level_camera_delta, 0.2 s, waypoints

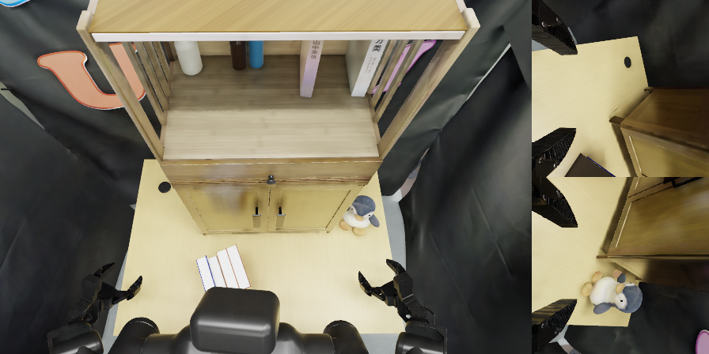R 400 1191 209, -29 58 76, 92 -5 39, 105. L -479 1207 195, 32 60 73, 92 0 -40, 105. Camera 1408, 1 90 43, 100 -1 0

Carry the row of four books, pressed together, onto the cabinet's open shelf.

R478498498507485484500 L513499497507512514500
